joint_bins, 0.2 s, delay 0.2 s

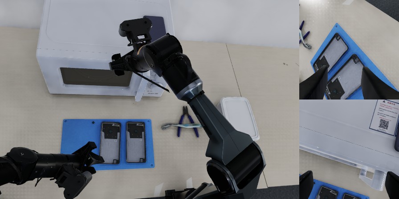R joints 31 95 -96 -10 66 16, 379 -114 302, 48 12 -87, 27 -96 2, 89. L joints -55 84 -27 73 -23 11, 122 -12 130, 8 -74 -67, -52 54 -66, 41. Camera -5 -10 867, 41 -22 -88, -8 -98 21

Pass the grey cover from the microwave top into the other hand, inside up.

115 131 119 132 128 125 228 128 128 128 128 128 128 108
